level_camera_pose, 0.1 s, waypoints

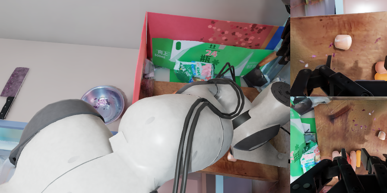R 394 493 434, 0 100 0, -11 0 -99, 30. L 303 751 258, 0 100 0, -98 0 19, 87. Camera 882, 0 85 52, 100 0 0
R598623359500600500489500401030 L576688314500600500402500519087

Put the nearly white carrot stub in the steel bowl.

R598624358501600500488500401030 L580688312500600499402500518088
